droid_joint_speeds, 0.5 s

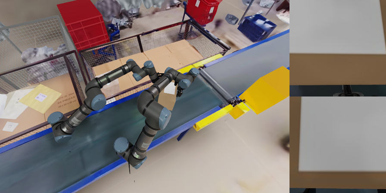R joints -108 -125 -65 -89 102 -116, 629 -589 562, -8 24 -97, 99 14 -5, 88. L joints -127 -150 -26 -80 71 42, 605 -419 576, -1 -40 -92, -99 -14 7, 0. Camera -150 -550 1628, 50 19 -85, 35 -94 0

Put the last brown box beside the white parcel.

[0.01, 0.01, -0.01, 0.01, 0.00, 0.01, 0.00, 0.01, 0.04, -0.08, 0.04, 0.00, 0.01, 1.00]
